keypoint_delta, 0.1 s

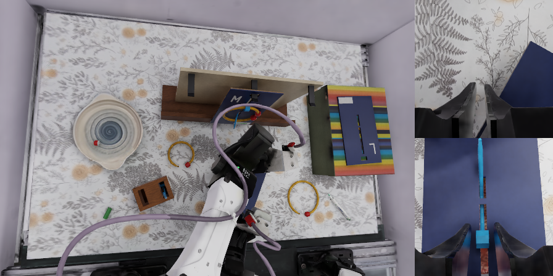R 196 621 -116, 34 54 77, 92 -1 -40, 23. L 254 635 20, 70 71 7, 11 -1 -99, 9. Camera 702, 19 97 12, 98 -19 0

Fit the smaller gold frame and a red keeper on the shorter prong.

R499495496501501498493502502 L499497501501500497500500506
